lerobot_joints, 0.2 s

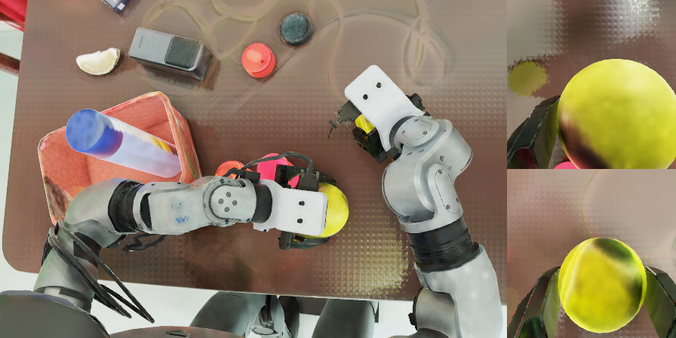R joints -42 -45 10 -5 9 64 54, 334 -176 51, 43 39 -81, 67 -74 0, 55. L joints -73 22 -59 -19 -47 67 -15, 199 -113 64, 0 -66 -75, -99 9 -9, 72. Camera 164 -193 695, 13 28 -95, 7 -96 -27
{"right_j1.pos": -42.3, "right_j2.pos": -45.0, "right_j3.pos": 10.0, "right_j4.pos": -4.6, "right_j5.pos": 8.6, "right_j6.pos": 64.2, "right_j7.pos": 54.2, "right_grip.pos": 67, "left_j1.pos": -72.6, "left_j2.pos": 22.4, "left_j3.pos": -59.4, "left_j4.pos": -18.8, "left_j5.pos": -47.0, "left_j6.pos": 66.6, "left_j7.pos": -15.0, "left_grip.pos": 88}

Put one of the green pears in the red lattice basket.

{"right_j1.pos": -35.5, "right_j2.pos": -50.5, "right_j3.pos": 4.8, "right_j4.pos": -23.0, "right_j5.pos": 12.8, "right_j6.pos": 72.4, "right_j7.pos": 58.2, "right_grip.pos": 42, "left_j1.pos": -65.9, "left_j2.pos": 31.7, "left_j3.pos": -39.3, "left_j4.pos": -36.2, "left_j5.pos": -62.6, "left_j6.pos": 73.9, "left_j7.pos": -9.6, "left_grip.pos": 61}
